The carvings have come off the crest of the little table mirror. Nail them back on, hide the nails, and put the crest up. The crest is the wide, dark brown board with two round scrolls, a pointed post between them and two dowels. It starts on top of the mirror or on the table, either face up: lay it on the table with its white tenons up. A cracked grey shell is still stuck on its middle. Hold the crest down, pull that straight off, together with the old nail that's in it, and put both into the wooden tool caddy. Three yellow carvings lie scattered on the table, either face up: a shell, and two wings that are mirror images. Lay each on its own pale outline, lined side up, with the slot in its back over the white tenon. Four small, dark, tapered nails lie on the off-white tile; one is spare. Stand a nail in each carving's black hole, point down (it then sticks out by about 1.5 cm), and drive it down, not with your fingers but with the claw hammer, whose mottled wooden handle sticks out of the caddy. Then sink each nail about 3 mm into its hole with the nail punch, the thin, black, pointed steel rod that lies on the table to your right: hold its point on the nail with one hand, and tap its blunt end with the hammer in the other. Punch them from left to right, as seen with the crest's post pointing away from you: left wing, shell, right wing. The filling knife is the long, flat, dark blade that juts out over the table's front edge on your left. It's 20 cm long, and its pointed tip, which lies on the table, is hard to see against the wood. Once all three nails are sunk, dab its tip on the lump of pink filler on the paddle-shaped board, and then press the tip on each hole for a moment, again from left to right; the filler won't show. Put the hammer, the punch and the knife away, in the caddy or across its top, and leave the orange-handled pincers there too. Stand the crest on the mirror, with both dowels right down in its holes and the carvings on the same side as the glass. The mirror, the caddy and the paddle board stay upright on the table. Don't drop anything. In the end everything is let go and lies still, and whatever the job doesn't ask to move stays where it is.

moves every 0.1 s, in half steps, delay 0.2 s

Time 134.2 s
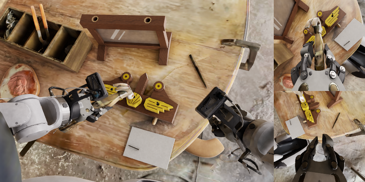C566 R508677295445564554570500571014e578602199 L435681310552576538538519410033e330603272

L496528496
L496510498
L496474496
L496440496
L500476504
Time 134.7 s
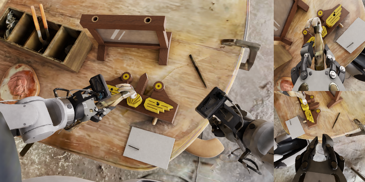C566 R508677295445564554570500571014e578602199 L434687310552577538538519410032e331605273

L502536508
L494568498e510536501
L496540494e504524496
L498514498
L498468498
